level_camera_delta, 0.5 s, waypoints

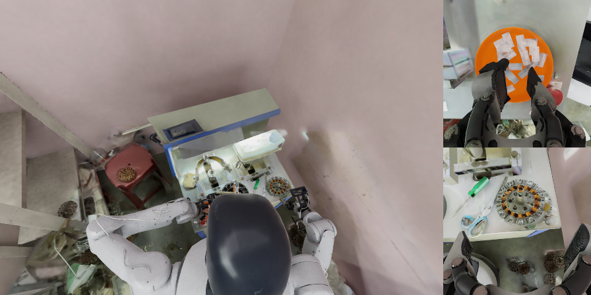R 395 1031 277, -20 59 78, 97 -1 26, 121. L -70 1155 214, 37 92 15, 40 -1 -92, 21. Camera 1184, 2 88 48, 100 -2 0

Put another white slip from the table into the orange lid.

L449490456499549511494
